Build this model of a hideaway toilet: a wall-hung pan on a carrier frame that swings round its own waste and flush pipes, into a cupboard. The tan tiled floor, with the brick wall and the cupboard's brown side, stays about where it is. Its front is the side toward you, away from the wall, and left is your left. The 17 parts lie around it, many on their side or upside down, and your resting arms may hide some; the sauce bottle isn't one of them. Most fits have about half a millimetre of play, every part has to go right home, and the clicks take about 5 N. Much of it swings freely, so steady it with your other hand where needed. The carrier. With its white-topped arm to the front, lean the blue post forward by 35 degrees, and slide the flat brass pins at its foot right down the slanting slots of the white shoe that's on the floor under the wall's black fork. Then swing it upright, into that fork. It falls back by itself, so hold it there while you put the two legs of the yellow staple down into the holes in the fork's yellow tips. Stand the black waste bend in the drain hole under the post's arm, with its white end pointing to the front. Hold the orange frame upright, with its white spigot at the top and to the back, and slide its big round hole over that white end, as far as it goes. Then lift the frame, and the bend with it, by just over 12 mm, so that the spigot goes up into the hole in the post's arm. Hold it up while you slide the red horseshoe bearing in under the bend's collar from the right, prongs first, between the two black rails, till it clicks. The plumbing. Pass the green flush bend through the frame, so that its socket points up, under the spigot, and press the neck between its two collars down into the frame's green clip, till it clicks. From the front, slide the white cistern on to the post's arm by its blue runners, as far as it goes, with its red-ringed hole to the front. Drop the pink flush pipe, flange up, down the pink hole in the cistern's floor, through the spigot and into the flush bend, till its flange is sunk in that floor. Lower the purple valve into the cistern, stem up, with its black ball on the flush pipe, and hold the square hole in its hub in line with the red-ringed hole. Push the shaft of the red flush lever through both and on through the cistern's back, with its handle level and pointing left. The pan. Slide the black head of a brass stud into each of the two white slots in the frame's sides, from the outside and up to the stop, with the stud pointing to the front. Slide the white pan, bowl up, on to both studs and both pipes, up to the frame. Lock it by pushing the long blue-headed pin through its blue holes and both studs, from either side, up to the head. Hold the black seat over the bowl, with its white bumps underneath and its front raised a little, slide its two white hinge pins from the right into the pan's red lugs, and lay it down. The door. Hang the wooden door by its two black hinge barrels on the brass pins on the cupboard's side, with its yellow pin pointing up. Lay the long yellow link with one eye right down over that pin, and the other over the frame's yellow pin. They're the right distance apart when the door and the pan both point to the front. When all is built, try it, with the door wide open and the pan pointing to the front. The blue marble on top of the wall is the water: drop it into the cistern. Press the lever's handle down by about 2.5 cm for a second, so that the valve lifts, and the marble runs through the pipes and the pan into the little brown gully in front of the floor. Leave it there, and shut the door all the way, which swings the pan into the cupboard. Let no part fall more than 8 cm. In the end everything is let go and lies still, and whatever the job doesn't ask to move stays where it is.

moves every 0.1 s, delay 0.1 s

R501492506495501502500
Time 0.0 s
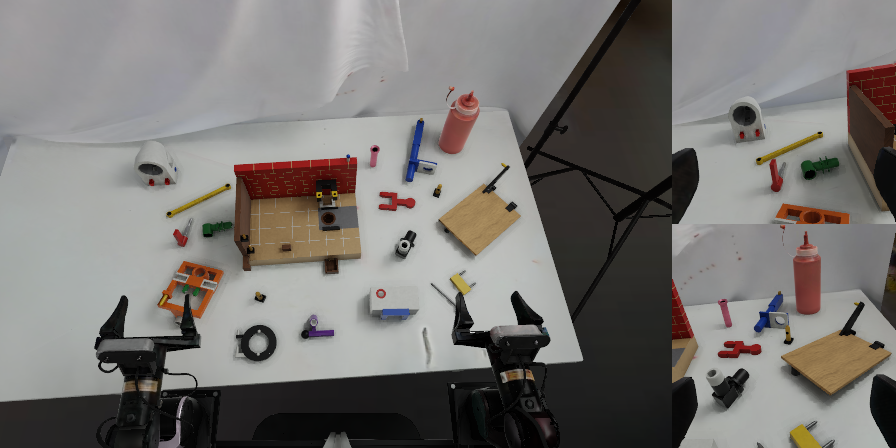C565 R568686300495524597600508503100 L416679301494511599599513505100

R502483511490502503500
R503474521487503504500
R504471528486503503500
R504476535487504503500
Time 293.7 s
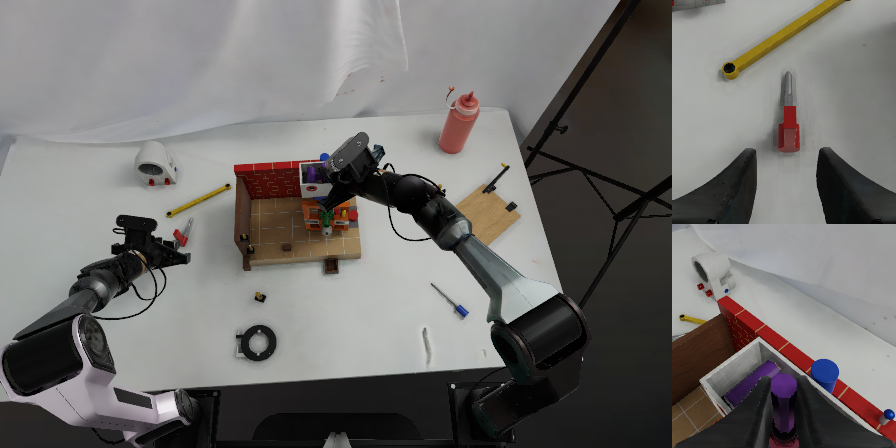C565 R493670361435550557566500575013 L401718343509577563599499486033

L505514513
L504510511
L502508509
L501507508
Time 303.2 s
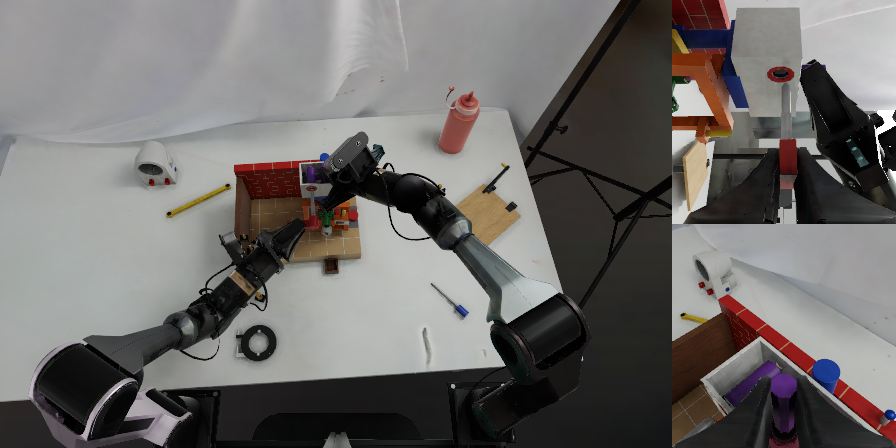C565 R493670361435550557566500575013 L482676335566500575499400501007

hold
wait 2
L499501501
L499501502
L499501502
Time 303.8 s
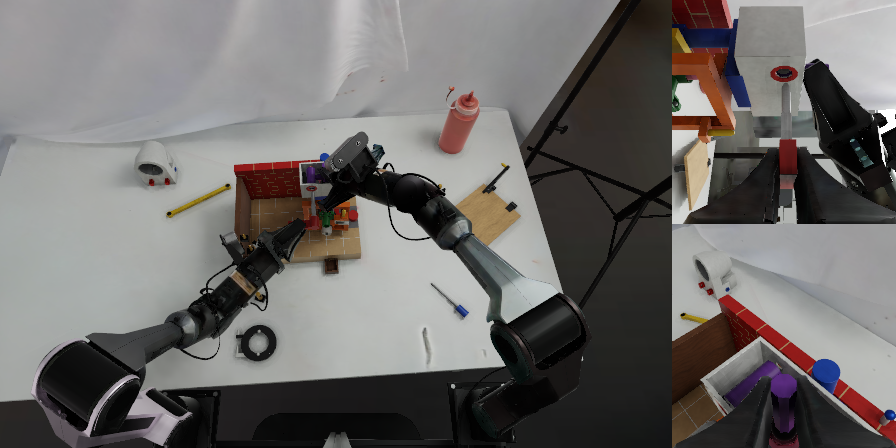C565 R493670361435550557566500575013 L482677335566500575499400501007

L499501502
L499499502
L499499501
hold
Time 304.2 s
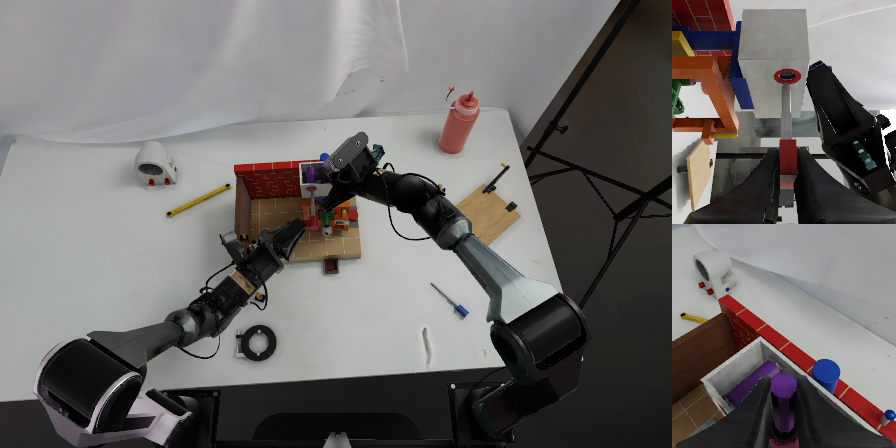C565 R493670361435550557566500575013 L482677335566500575499400501007

hold
L500499500
L502500500501499500493
hold
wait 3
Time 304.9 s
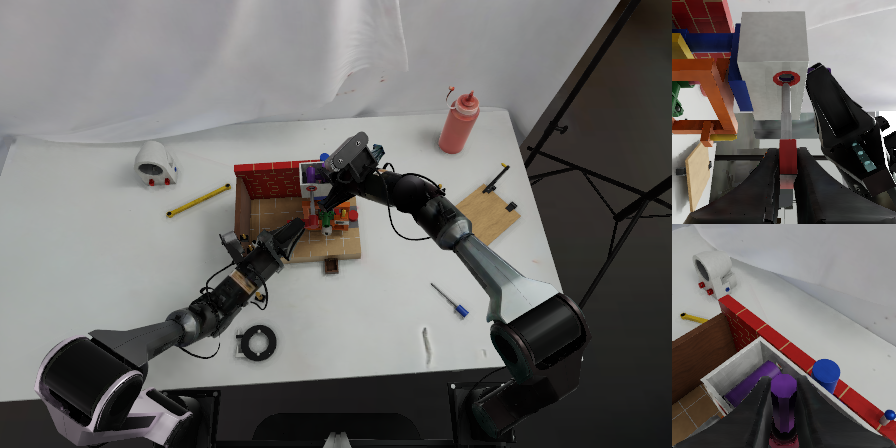C565 R493670361435550557566500575013 L482677335566499576499400500007

hold
hold
hold
hold
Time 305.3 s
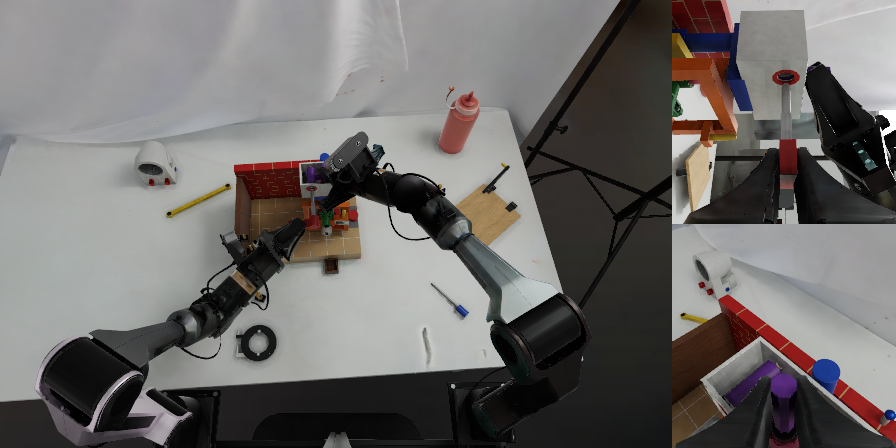C565 R493670361435550557566500575013 L482677335565499576499400500007

L499499500
L498499501
L498500501
L498499501
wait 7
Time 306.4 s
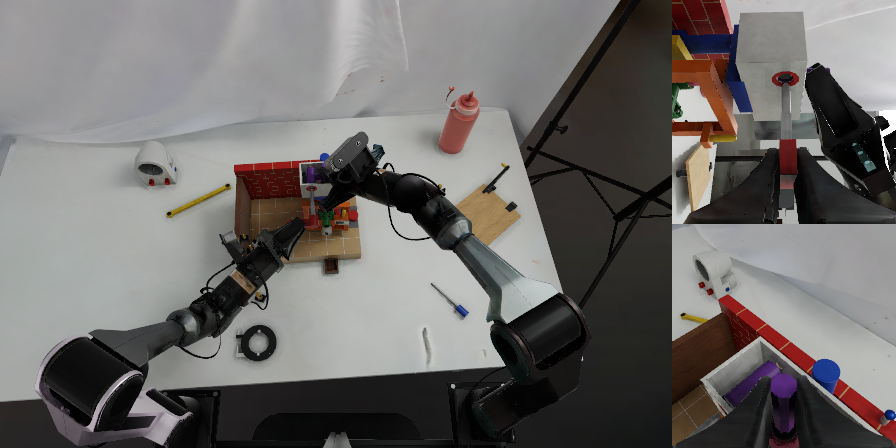C565 R493670361435550557566500575013 L482677336565499576500400499007

hold
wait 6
L500500502
L500500505
L500500507
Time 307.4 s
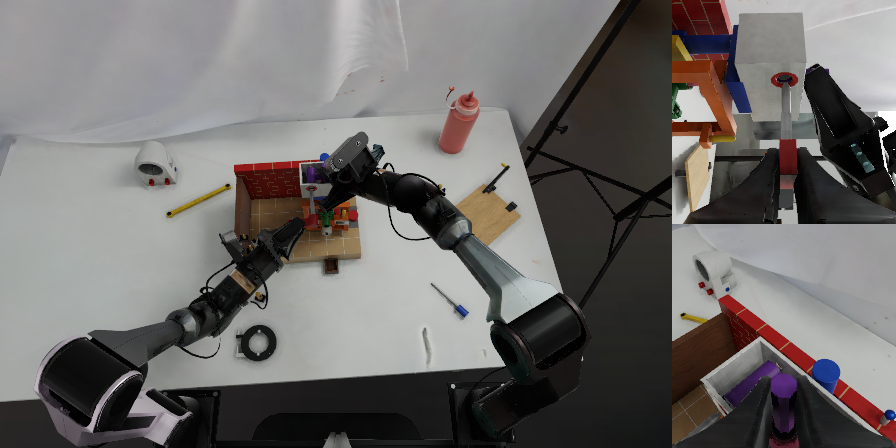C565 R493670361435550557566500575013 L481677336565499576499400499007

L500502508
L500504506
L500504504
L500503503
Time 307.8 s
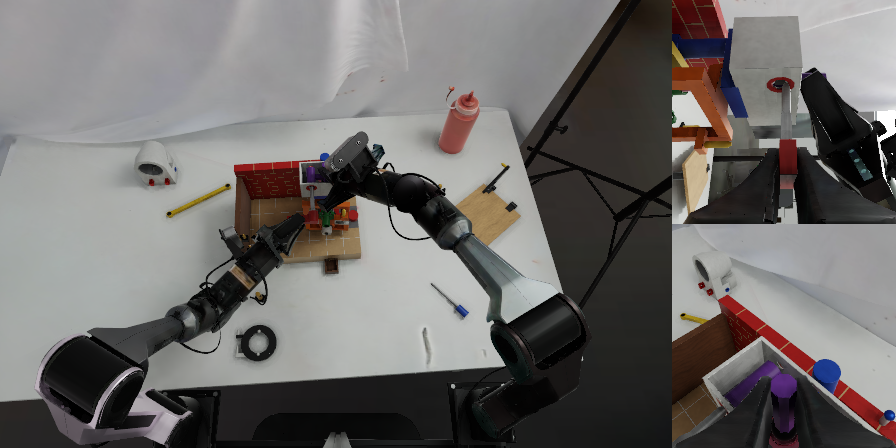C565 R493670361435550557566500575013 L481676337566499575499400499007

L500503502
L500503502
L500503502
L500502501
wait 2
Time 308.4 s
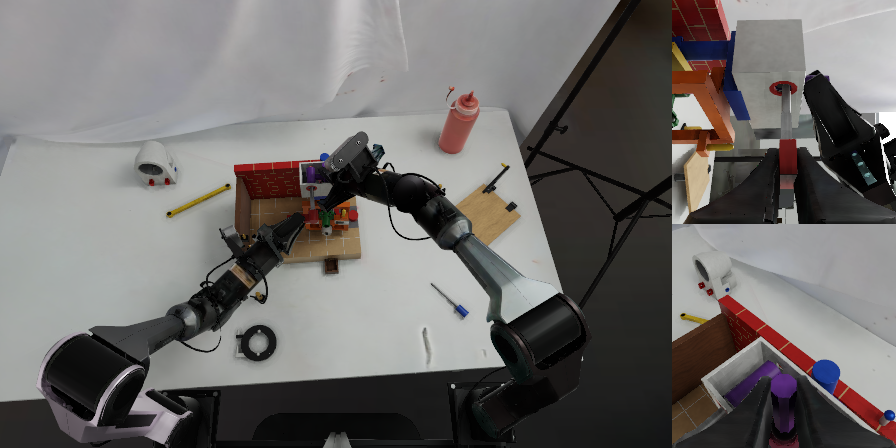C565 R493670361435550557566500575013 L481677338566499575500400500007

L500500504
L500500508
L500499510
L500500506
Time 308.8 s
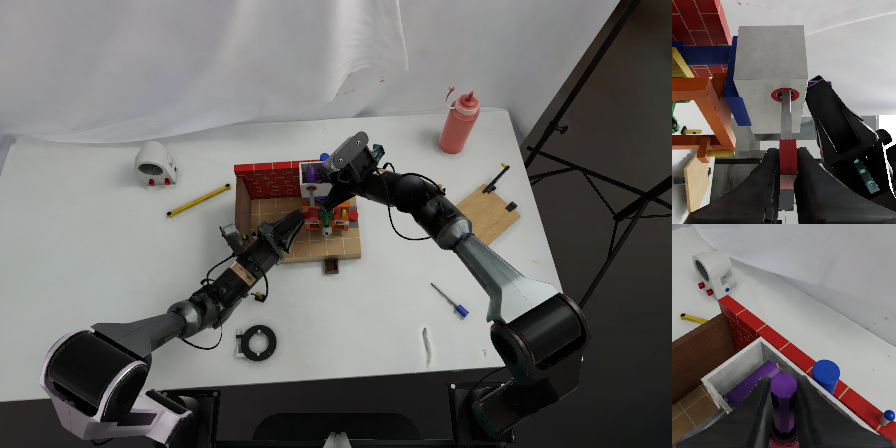C565 R493670361435550557566500575013 L481677340565499576499400500007

L500500505
L500499506
L500499508
L500500507
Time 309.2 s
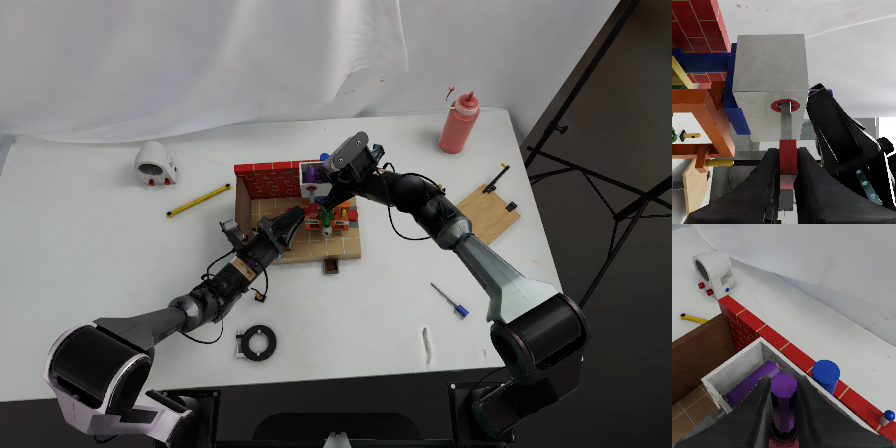C565 R493670361435550557566500575013 L481677342565499576499400500007

L501500505
L501500502
hold
hold
